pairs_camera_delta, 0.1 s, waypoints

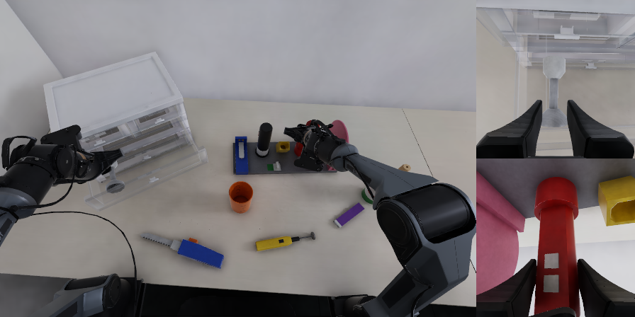R 229 -79 743, 19 -22 96, -96 -25 14, 43. L -359 26 602, -17 10 98, 89 -42 20, 27. Camera 709, 1 -53 -85

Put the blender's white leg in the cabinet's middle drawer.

R: position x=+2 y=+3 z=+6 rotation rx=-0.5 ry=+0.6 rz=+0.9 grip=-43 | L: position x=-1 y=+0 z=+0 rotation rx=+0.0 ry=+0.2 rz=+0.4 grip=+1
